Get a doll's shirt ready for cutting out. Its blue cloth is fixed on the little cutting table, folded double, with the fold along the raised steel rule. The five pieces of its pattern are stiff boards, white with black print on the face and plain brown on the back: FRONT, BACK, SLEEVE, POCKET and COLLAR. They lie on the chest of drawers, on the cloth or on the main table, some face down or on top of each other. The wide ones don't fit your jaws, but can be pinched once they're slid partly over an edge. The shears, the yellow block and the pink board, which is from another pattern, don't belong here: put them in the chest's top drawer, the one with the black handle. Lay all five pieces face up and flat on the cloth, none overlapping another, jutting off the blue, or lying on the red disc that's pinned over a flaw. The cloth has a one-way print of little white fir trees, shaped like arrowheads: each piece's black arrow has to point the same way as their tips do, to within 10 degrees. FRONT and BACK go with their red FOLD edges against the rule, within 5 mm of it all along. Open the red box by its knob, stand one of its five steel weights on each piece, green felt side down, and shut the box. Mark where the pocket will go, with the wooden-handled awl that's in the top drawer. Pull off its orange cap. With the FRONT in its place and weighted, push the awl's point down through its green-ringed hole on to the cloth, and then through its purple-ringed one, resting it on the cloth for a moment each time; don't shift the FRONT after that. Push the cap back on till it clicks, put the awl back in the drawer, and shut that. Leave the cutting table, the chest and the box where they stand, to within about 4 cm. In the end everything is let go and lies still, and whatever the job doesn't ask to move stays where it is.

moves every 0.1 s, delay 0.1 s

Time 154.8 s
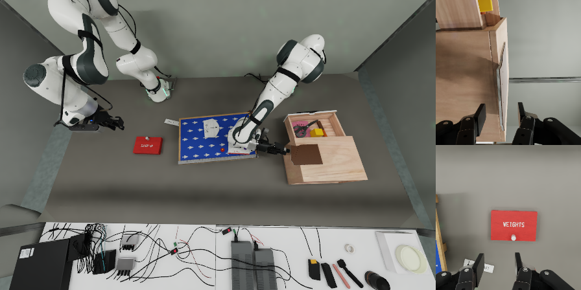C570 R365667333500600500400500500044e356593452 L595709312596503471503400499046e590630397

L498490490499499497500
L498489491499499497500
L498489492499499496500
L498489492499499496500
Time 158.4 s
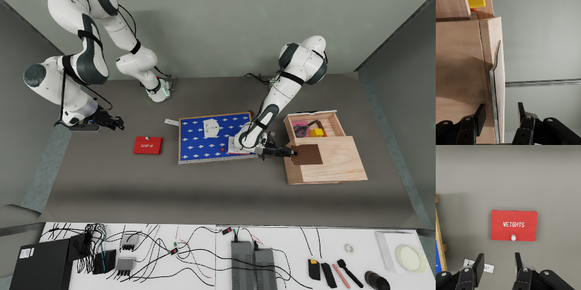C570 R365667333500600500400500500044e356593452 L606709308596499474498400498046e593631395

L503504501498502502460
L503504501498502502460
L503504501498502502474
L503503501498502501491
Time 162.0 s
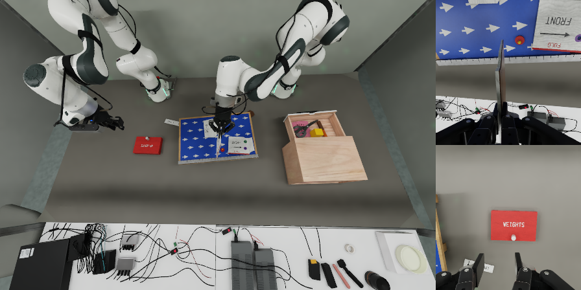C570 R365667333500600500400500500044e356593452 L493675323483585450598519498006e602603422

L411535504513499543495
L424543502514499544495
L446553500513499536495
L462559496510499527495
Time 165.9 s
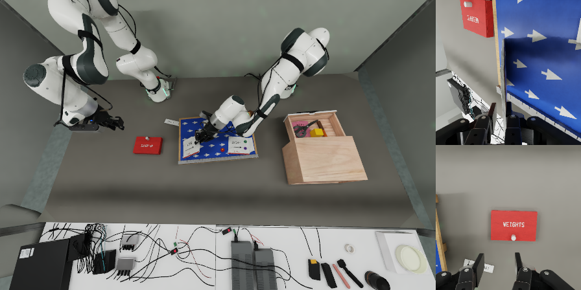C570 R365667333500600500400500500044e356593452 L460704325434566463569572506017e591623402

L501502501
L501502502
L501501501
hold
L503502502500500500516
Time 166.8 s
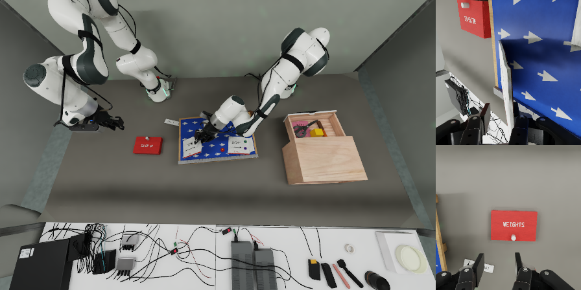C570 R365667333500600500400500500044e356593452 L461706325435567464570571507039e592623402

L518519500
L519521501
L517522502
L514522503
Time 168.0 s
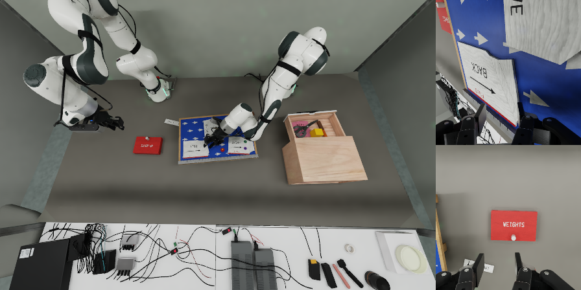C570 R365667333500600500400500500044e356593452 L474722326436567463570571506044e590624402

L515499504
L511498504
L507497505
L504497505
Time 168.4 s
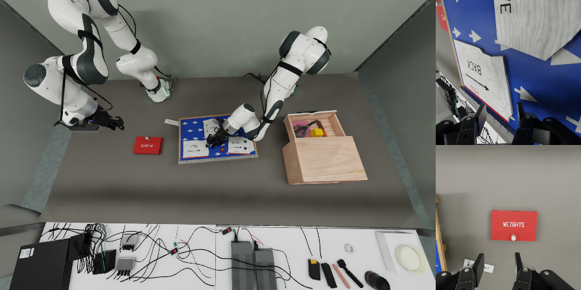C570 R365667333500600500400500500044e356593452 L477723326436567463570571507044e591623402

L503497504
L502498503
L502498503
L502499503
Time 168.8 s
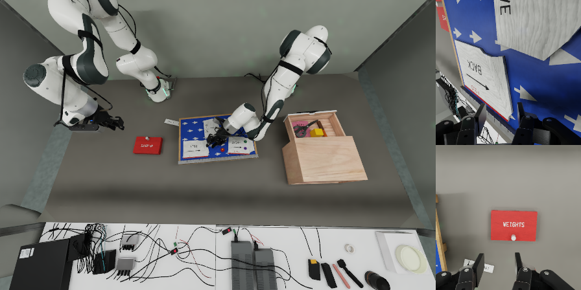C570 R365667333500600500400500500044e356593452 L477723326435567463570571507044e592622402

L501500503
L500499502
hold
L498499501
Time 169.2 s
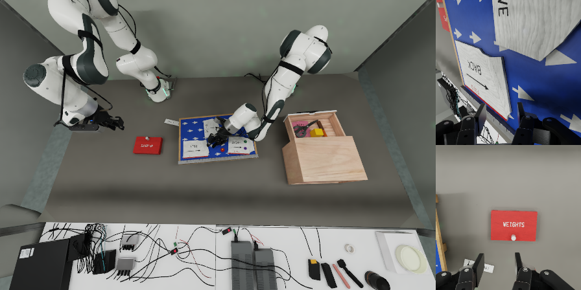C570 R365667333500600500400500500044e356593452 L478722327435566463569572506044e592622402

hold
hold
hold
hold
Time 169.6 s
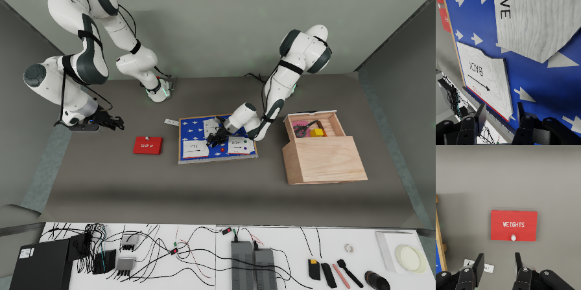C570 R365667333500600500400500500044e356593452 L478722327435566463569572506044e592622403

hold
R508505501 L505495499
R516509502 L510488500
R537521505500499500500 L523466498502498500500
R555531508 L534445496504496500500
R571539510500499500500 L551445481513488501500
R554530509 L547459481511489500500
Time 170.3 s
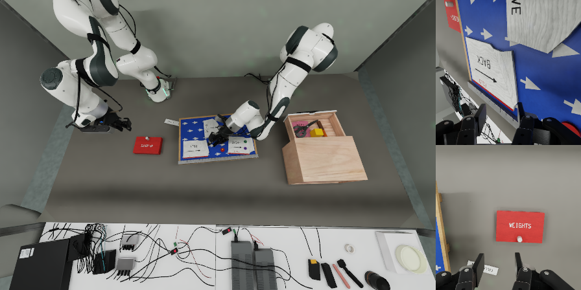C570 R374672334499600500400499498044e357593452 L482714326435566463568573510044e600618403

R556532508 L554470471518484501500
R558534507501500499505 L555480466524479503500
R568540506501500498505 L557481460530474506500
R578546507502500498505 L558477458531470508500
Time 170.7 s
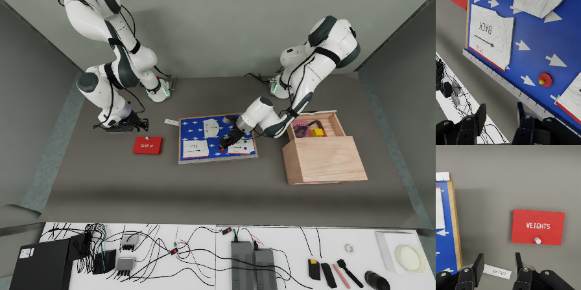C570 R392682337498600499400498496046e359593452 L501704316444574463565567535044e619613403

R582549507502500498500 L557475458532468510500
R582550507502500498500 L555473462531467510500
R581549507503500498500 L554470466530466509500
R581548507503500498500 L554468473529465508500
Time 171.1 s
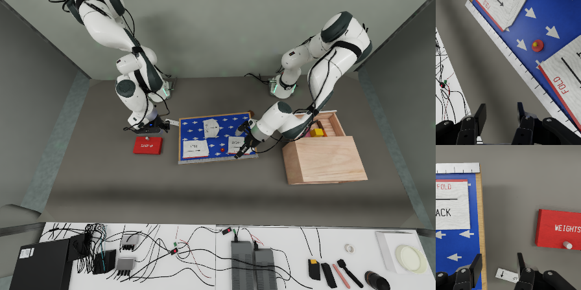C570 R415695340498600498400498493049e365594446 L522700304453582468544554572044e630611405

R581548506503500498500 L555466478528464507500
R579548504503501498500 L557464485526463505500
R576549502503501498500 L559463491525463504500
R559550499503501498500 L560463498523462503500
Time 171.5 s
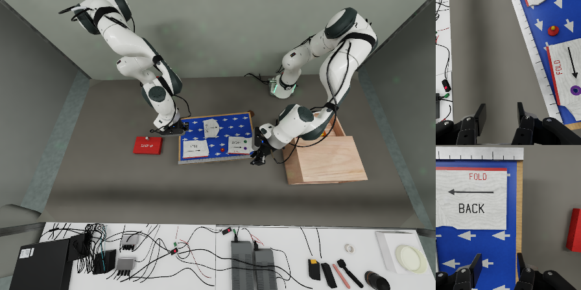C570 R437709345498600498400498491049e374596438 L541695297461589474509531595044e633609408

R542551496503502499500 L562464503522461502500
R524541494503502499500 L562465509521461501500
R513530493502503500500 L561465515520460501500
R508516493502503499500 L560465521518460501500
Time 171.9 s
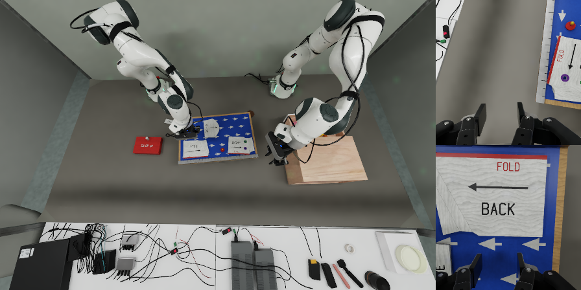C570 R448723346499600499401499490049e381601430 L562688297472594481469510595044e632603416

R506506495 L560465526517460500500
R505502495 L560466533515460499500
R505501496 L560468538514459499500
R504502496 L559470546513459498500
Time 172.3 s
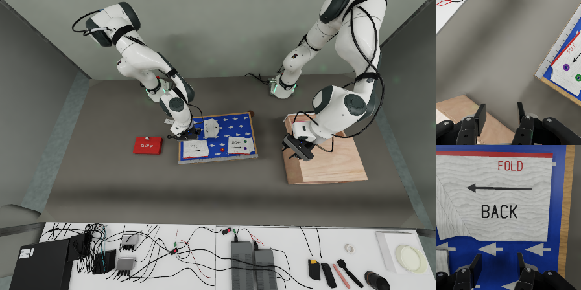C570 R449725345499600499400499490049e382602428 L583680303483598487432497573044e628598426

R504502497 L560472553512459497500
R504503497 L558474558510459496500
R503503498 L557475560508460495500
R502503499 L548478556506465495500
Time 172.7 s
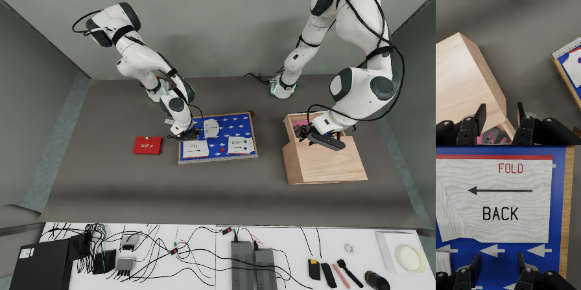C570 R450725344500600499400500492049e383602427 L604672317493600495407496536044e619593439

R500502500 L539481551505470496500
L523487538503478499500
R499499501 L511492526502485502500
R499498501 L499497513501493504500
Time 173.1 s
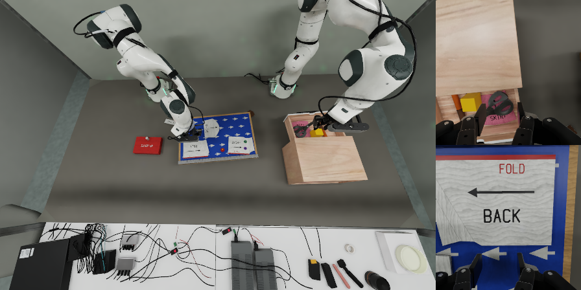C570 R450726344500600500400500493049e383603426 L619666331504600499400504504044e609592451

R499498501 L492500506501498505500
L488501501500501506500
L487501500500502506500
L487500499500502506500
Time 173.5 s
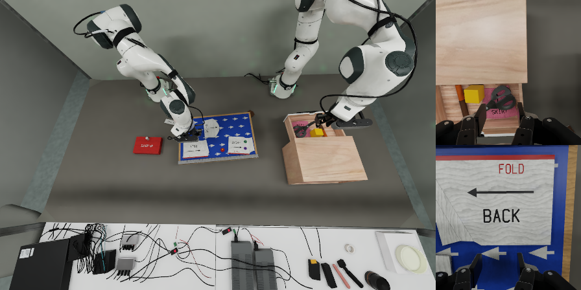C570 R450726344500600500400500493049e383603426 L622666333505600500400505498044e607592453

L487499499500502506500
L489499499500502505500
L493499499500503504500
L496498499500503502500
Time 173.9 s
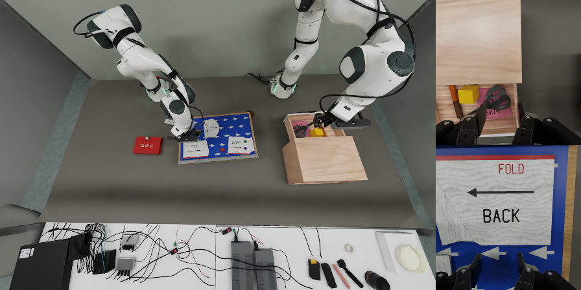C570 R450726344500600500400500493049e383603426 L619666333501600500400501498044e607592453

L498498499
L499498499
L499497499
L499497499
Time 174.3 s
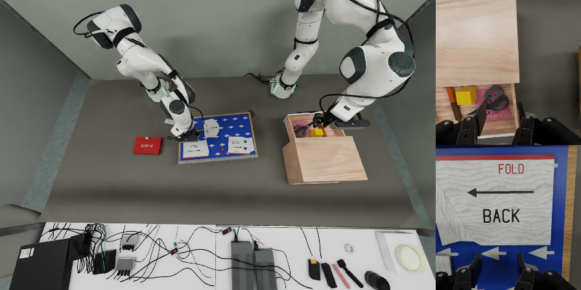C570 R450726344500600500400500493049e383603426 L618667333500600500400500500044e607592453

L500497499
hold
hold
hold
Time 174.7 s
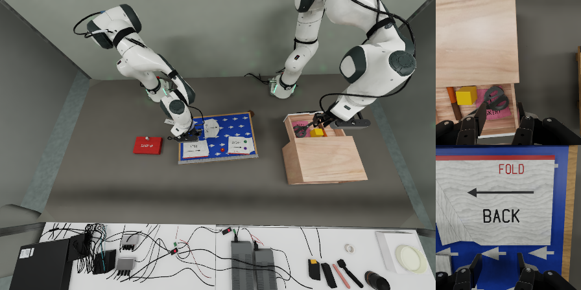C570 R450726344500600500400500492049e383603426 L618666333500600500400500500044e607593453

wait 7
R501504501
R501508501
R501512502499499500500
R501514500
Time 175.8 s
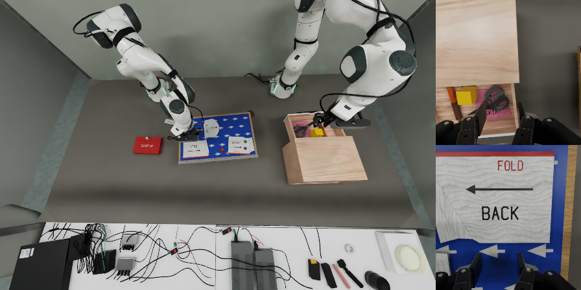C570 R449726345499600501400500492049e383603426 L618666333500600500400500500044e607593453

R502513498
R503511496
R504510495
R504509494
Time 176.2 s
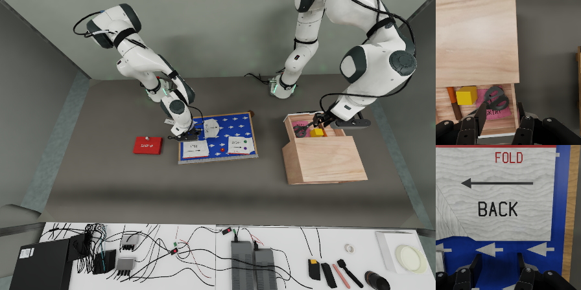C570 R449728346499600501400500492049e383603426 L618666333500600500400500500044e607593453

R504510494
R505510494
R505511493
R505511493
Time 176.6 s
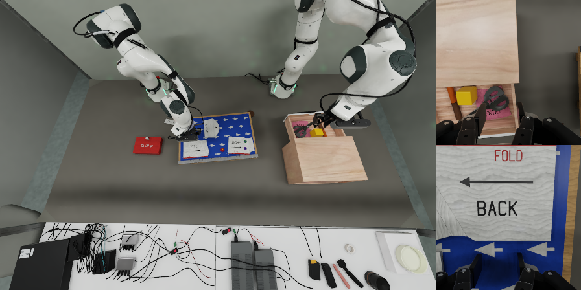C570 R449729347500600501400500492049e383603426 L618666333500600500400500500044e607593453

R505511493
R505510493
R505510492
R506509492
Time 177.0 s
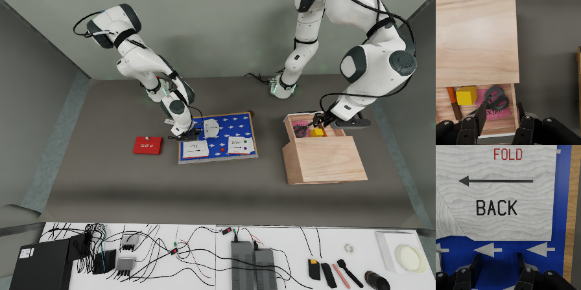C570 R448729347500600501400500492049e383603426 L618666333500600500400500500044e607593453

R506509492
R505508493
R504506494
R500500500500500500500
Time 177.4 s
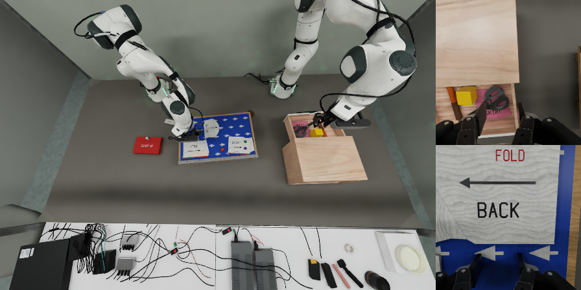C570 R449731346500600501400500492049e384603426 L618666333500600500400500500044e607592453

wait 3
R502502498
R504503495
R504503495
R504503495
R504503496
R503503496
R503503496
R502503497
R501503498
